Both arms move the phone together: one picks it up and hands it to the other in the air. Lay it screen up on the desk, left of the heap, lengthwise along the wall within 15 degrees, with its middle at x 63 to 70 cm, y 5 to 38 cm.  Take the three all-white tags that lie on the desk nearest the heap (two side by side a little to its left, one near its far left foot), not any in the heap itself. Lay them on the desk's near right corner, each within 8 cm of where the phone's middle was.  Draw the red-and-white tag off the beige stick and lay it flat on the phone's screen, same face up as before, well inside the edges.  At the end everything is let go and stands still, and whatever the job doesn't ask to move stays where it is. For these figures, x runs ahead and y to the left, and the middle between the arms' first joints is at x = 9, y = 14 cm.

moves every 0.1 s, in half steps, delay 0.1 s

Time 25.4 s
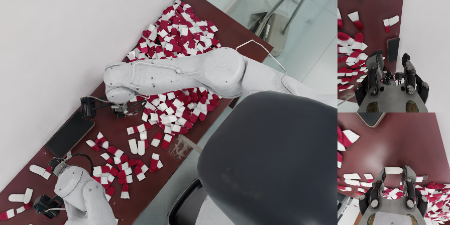C574 R460800340486599498481500598045e538703336 L418771287452581533434442547048e477736195

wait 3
R504480502
R508458503
R522414516498508501490
R537384524496514501490
R562384539494516502490
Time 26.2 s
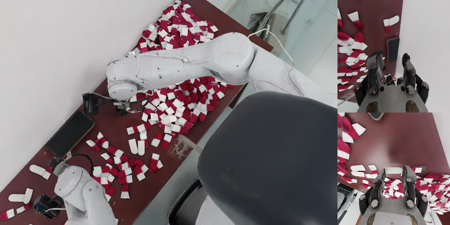C574 R465790341488599497485502599045e545698344 L418771287452581533434442547048e477736195

R585400546494518502490
R608432555494522502490e631478569
R618452557493524504490e639492554
R626472555491524502490
R628478556493524501490
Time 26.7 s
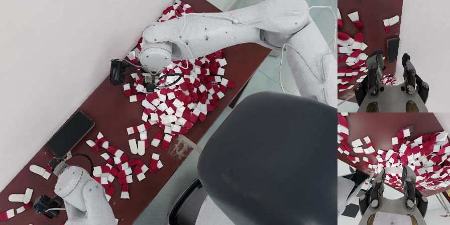C574 R490771353486599493504508600045e574689361 L418771287452581533434442547048e477736195

R626480557493522501490
R626482560493520501490
R629488560497518500490
R629492560500516500490
R630498559503516500490
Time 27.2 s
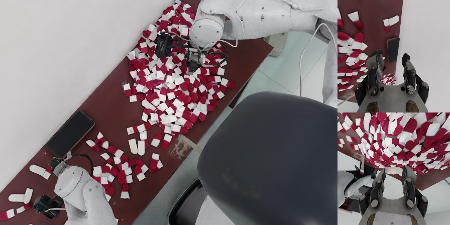C574 R524768367485598490521513597045e606685362 L418771287452581533434442547048e477736195

R630502559504520499490
R630508559506522498490
R629514560507524496490
R631520556507528496490
R631522556507528496490
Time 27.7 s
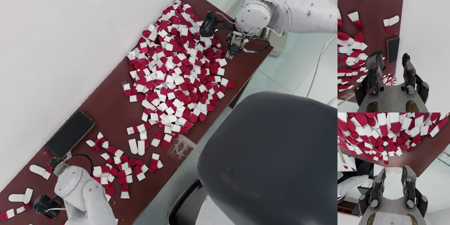C574 R556770382485599498539508592045e630682352 L418771287452581533434442547048e477736195

R629538555507528496490
R625554553507526496490
R602580539506522495490e505486496
R577596528505520496490e485494516
R556592513500512494490
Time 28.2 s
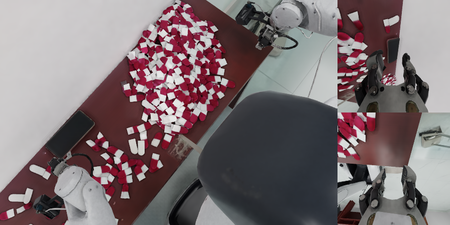C574 R584783394487599508558501581045e639680345 L418771287452581533434442547048e477736195

R543580510500510494490
R519556507
R511540501
R503520500500500500514
R503508500500500500512
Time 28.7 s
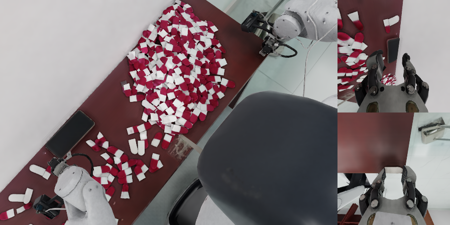C574 R590799396490599509563500578046e634683349 L418771287452581533434442547048e477736195

R500500503500500500509
hold
hold
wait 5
R496478498500498500505
R493456495500498500505
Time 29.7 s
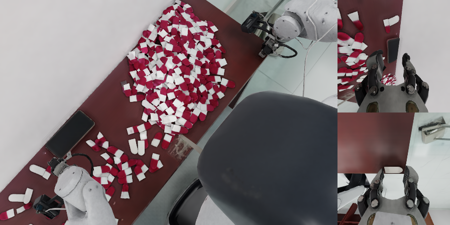C574 R591799396490599508562500578056e634682349 L418771287452581533434442547048e477736195

R475418487500492503500
R461392476500488503500
R429394458498482504500
R411410442497478505500
R395438427495472507500
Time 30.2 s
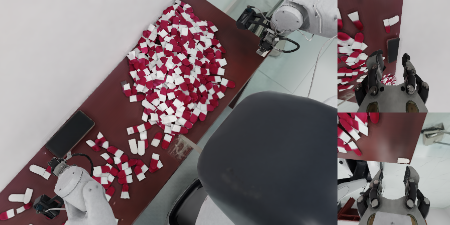C574 R581778388489599504554502584060e640678344 L418771287452581533434442547048e477736195

R391458423494472505500
R384474415493472504500
R383478416494472505500
R383482413494472505500
R384484415494476505500
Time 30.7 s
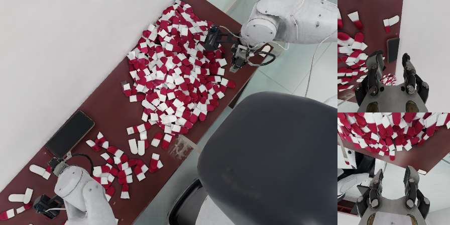C574 R553769367485599495532509594060e632682350 L418771287452581533434442547048e477736195

R384490412494480502500
R386494414497482503500
R384498412501480502500e398556532
R386502414503480500500e388562523
R386512405501480502500
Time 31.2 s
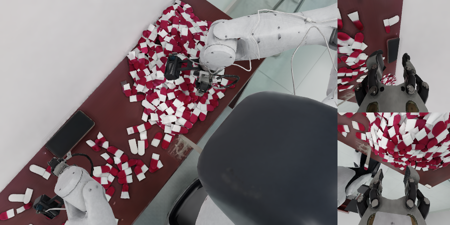C574 R524767346485599491515511598060e609691360 L418771287452581533434442547048e477736195

R390516410506478500500
R389518411507474499500
R387518412508472501500
R390524415508474501500
R393532418507474499500
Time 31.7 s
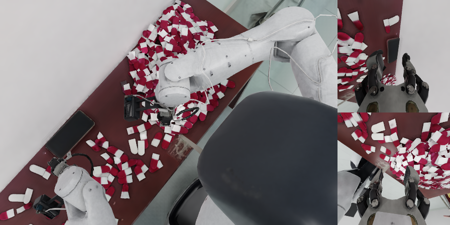C574 R495771324486599494493506600060e576702358 L418771287452581533434442547048e477736195

R403556428506476500500e380510447
R415576436506480500500e397514439
R443584459506486498500
R463584469504490499500
R485568486
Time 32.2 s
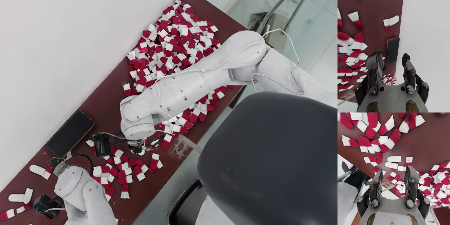C574 R474787308486599496475501597060e550706346 L418771287452581533434442547048e477736195

R499550493
R500526500
R504512499
hold
hold
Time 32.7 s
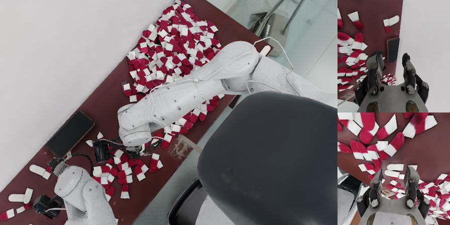C574 R472795307487599496474500597060e547710341 L418771287452581533434442547048e477736195

hold
R504508502
R504512505
R505514506
R504514507
R505512506
R504512505
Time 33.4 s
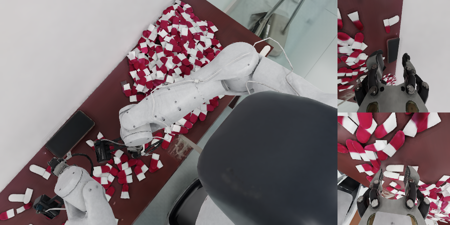C574 R473798307487599496474500597060e548711341 L418771287452581533434442547048e477736195

R503514503
R501512502
R500508500
R500506500
R500506500
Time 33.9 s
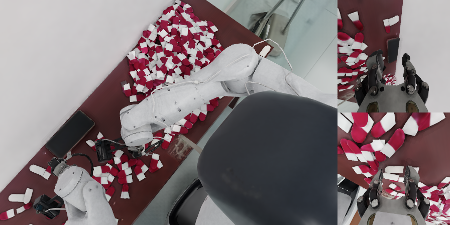C574 R473800308487599496474500597060e548712341 L418771287452581533434442547048e477736195

R502506499
R502506499
R500500500
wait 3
R500500500500500500470
R500500500500500500470
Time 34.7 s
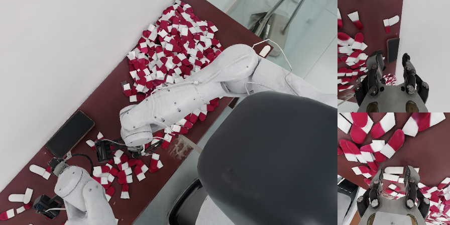C574 R473800308487599496474500597055e548712340 L418771287452581533434442547048e477736195

R500498500500500500481
R501498502500500500485
R501498502500500500485
R501500502500500500485
hold
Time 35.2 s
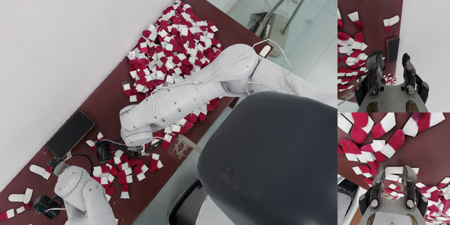C574 R473800308487599496474500596046e548711341 L418771287452581533434442547048e477736195

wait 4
R501480502
R504460505
R513422518498508501490
R528394529496514501490
R546392547494516502490
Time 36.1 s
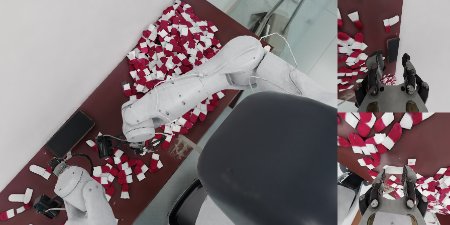C574 R477789310488599496477502597046e552708346 L418771287452581533434442547048e477736195

R564404561495520504490
R582432577496522501490
R591452580494522500490
R599470587494526500490
R600476588493526501490
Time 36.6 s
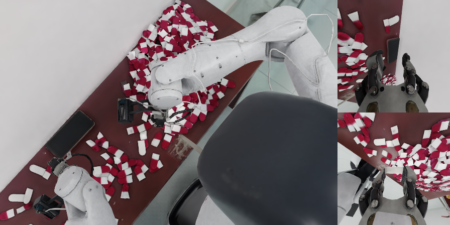C574 R496771327487599493496507600046e576699359 L418771287452581533434442547048e477736195

R601484587493524501490e628466514
R603488586494522500490e623466502
R603488588497520500490
R603492588497518500490
R604500587499518498490
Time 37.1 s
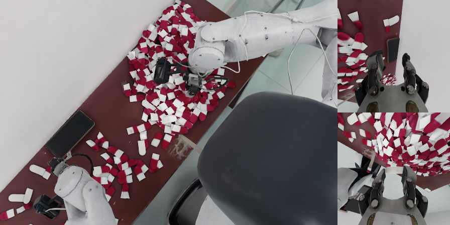C574 R522767349485598490514512598046e607691361 L418771287452581533434442547048e477736195

R604502587502518499490
R606506589504520499490
R607510590506522498490
R607516587506526495490
R607520587506528495490
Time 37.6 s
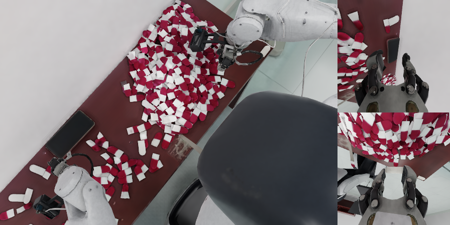C574 R548768371484599495531510595046e628684353 L418771287452581533434442547048e477736195

R607524587507528496490
R609526586509528495490
R603546580506526495490
R598562577506526495490
R577582555503522495490
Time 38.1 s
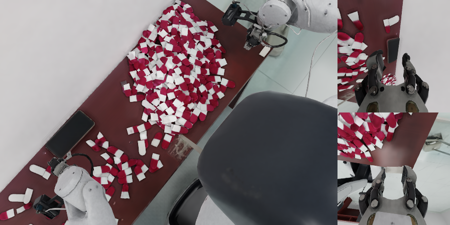C574 R573776393486599505553503585046e636680347 L418771287452581533434442547048e477736195

R555594537503518495490
R535588520502510496490
R530574514500508497490
R517554507
R508540501
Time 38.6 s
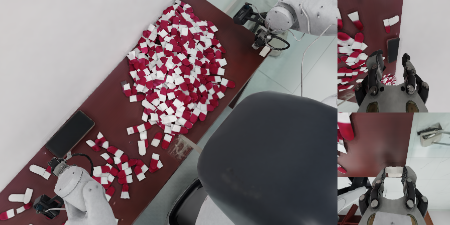C574 R583795401489599509563500578046e631684351 L418771287452581533434442547048e477736195

R502520499499500498514
R502508499499500498511
R502502499500500500507
hold
hold
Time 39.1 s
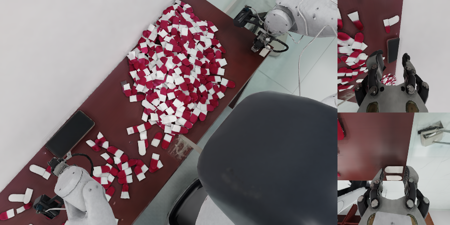C574 R584799401489599509563500578056e630685352 L418771287452581533434442547048e477736195

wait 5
R499480498
R495460497500498500500
R477420488498492501500
R461392476497488503500
R433392460500484506500
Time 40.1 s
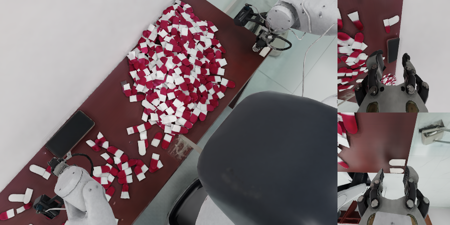C574 R583789397491599506560501580056e633683350 L418771287452581533434442547048e477736195

R419406443498480507500
R405434424495476507500
R398452419495476507500
R393468410494472505500
R392474411494474505500
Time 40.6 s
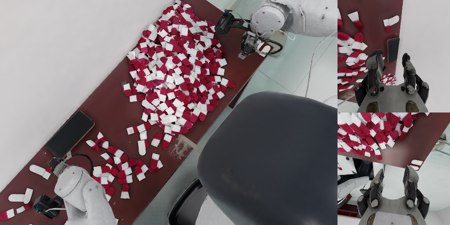C574 R562771380486599500544506589056e635681348 L418771287452581533434442547048e477736195

R393480410494476505500
R392482408494476505500
R393488407495480504500
R393490407497484503500
R393496407500482503500e413554528
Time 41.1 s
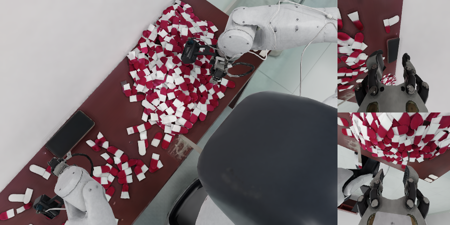C574 R537768356485598492527512595056e621687356 L418771287452581533434442547048e477736195

R392500408505482503500e401560522
R397510399504482502500
R398512400506478500500
R398514406508476501500
R396514407510474499500
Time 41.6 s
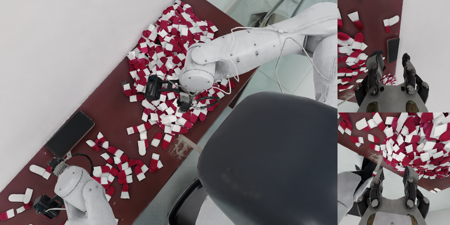C574 R511770333485599494511507599056e594699360 L418771287452581533434442547048e477736195

R399522408510476499500
R399530410508478501500
R414556421507480499500e383512456
R426576432507480499500e399514450
R451580458507486499500
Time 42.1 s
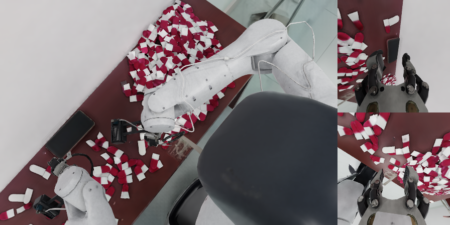C574 R487780311486599499491500600056e563706353 L418771287452581533434442547048e477736195

R465576469504492499500
R486560483
R496542490
R499520498
R502508499
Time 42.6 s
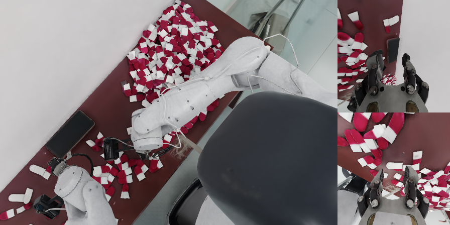C574 R481795306487599501486497599056e553711345 L418771287452581533434442547048e477736195

R497500500
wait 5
R500504500501502502500
R498510501501504502500
R500514500500506500500
R501514502500508500500
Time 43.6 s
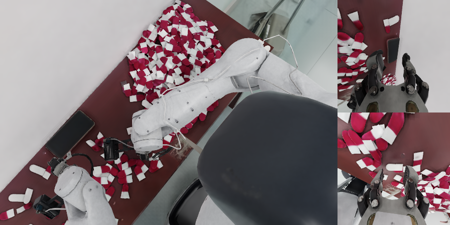C574 R480796306486599501488497599056e553712344 L418771287452581533434442547048e477736195

R503512500
R502512499
R500510500
R500510500
R500508500
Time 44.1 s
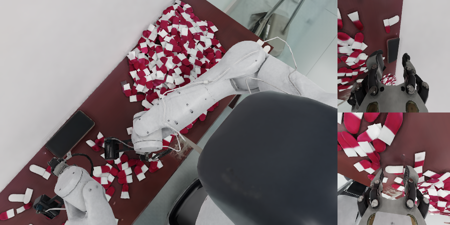C574 R480799306486599502491497600056e553714343 L418771287452581533434442547048e477736195

R502506499
R502506499
R502506499
R503508500
R500500500
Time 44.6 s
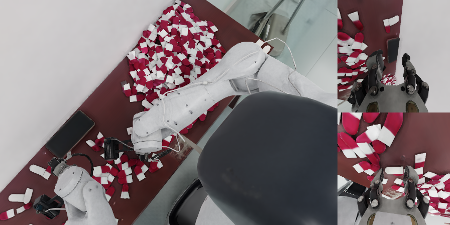C574 R480800306486599502491497600056e553714343 L418771287452581533434442547048e477736195

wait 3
R500500500500500500474
R500500500500500500474
R502502499500500500484
R502502499500500500486
R502502499500500500486
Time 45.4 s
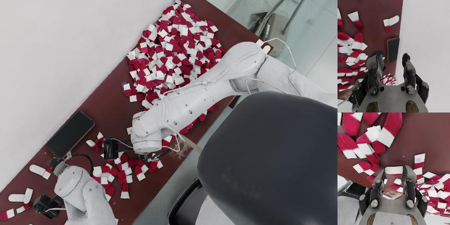C574 R479800306485599502491497600045e553714343 L418771287452581533434442547048e477736195

R502502499500500500486
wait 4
R504480502
R507458505
R515416524498506501490 Le475484487
R524386540495512504490 Le466478482
R542388564494516505490 L496496498
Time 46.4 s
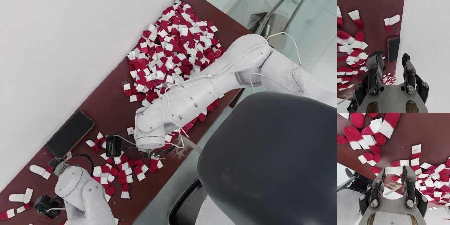C574 R484789308487599501493498600045e558710348 L418772287452581533434442547048e475734194

R561402580493518504490
R580432595491522502490 Le468476485
R585452601493522504490 Le459468480
R593468605493522501490e630460528 L495498497
R595474603491522502490e631460514
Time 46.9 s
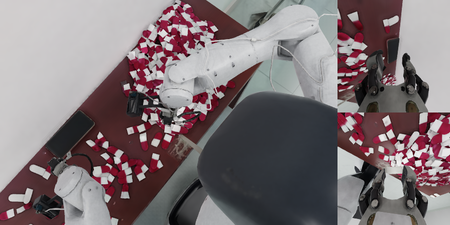C574 R503771329486599495510507599045e583699360 L418771287452581533434441547048e470731192

R594478606494522502490 L523504499499504498494
R594482606494520502490 L544506502497508497494e472476482
R597490604496516501490 L585508503492520497500e473476481
R598494608500516500490 L608508502486530499500
R600500607504518499490 L631510505483540493500
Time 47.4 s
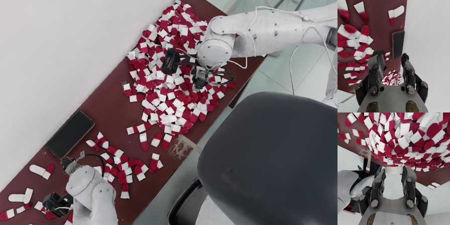C574 R527768354484598491525513596045e613690359 L429771288456583534439444556043e467728190

R600504607506520498490 L640516503481544490500e479482503
R600510607506522498490 L640516503479548491500e469474513
R600514607507524496490 L633512501476554494500
R602518602507524496490 L633512501475556492500
R600522601507524496490 L636512501477558491500
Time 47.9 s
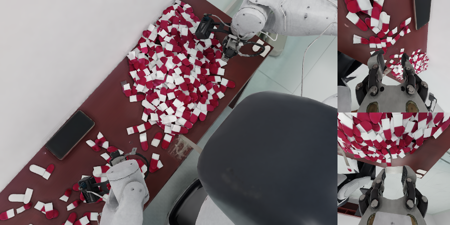C574 R552770380485599498541508591045e628684353 L465774291478592533469461586043e464725195

R599538599509526495490 L631512498475558492500e430416584
R594554593509526495490 L624512496473560497500
R576576572507520496490 L615514496473558499500
R557594554505516496490 L617518492472556498500e483384642
R537590531502510496490 L610524492473554499500e511384647
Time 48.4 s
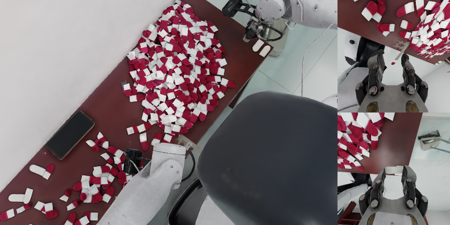C574 R573784403487599508559501581045e630684351 L504776294502598520519480596043e455709220

R528576523503508497490 L600532496476548500500
R513552512 L588550498480540501500
R507538502 L581566499481536503500e590446610
R498518501500500500514e496518498 L557572496483528502500e583470581
R500506500500500500512e500512497 L532572504490518504500
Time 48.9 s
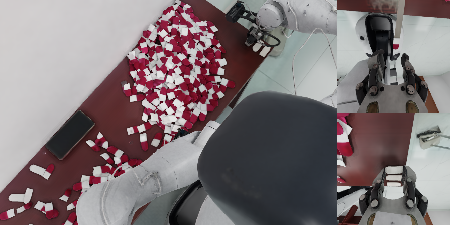C574 R578799407489599510562499578046e625689354 L536786294511599499559494580043e469691253

R500502500498500501508 L510558502493506504500
L506544495493500501500e537492524
L488528495e519482516
L474514504500496506500
L474508504500494503500
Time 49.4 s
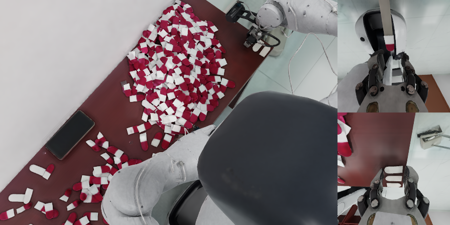C574 R578800407489599509562500578056e625691354 L543795295511599494567498575043e481691261

L476508502498494501500
L476508500498494501500
L474508501500492503500
L483506502
L494502500
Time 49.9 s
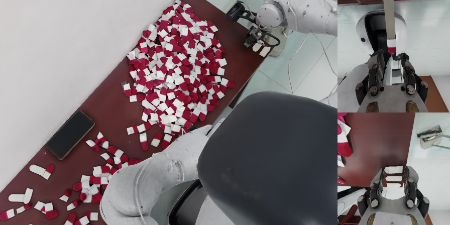C574 R578800407489599509562500578056e625691354 L541796295510599494565498576043e480690260

L497502500
hold
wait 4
R500480500 L496510501500500500495
R498460501 L491520502500502500495
R495422510 L494528502e515496508
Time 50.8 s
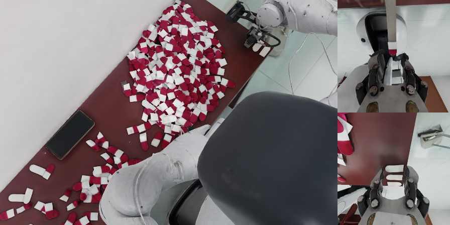C574 R578798406489599508562500578056e626689354 L539797295509599494565499576040e480690260

R491396511 L500530500e520496511
R488396513 L497522500
R488410513 L497516500
R492436509 L503508497500500500471
R494454508 L505504496499500498471
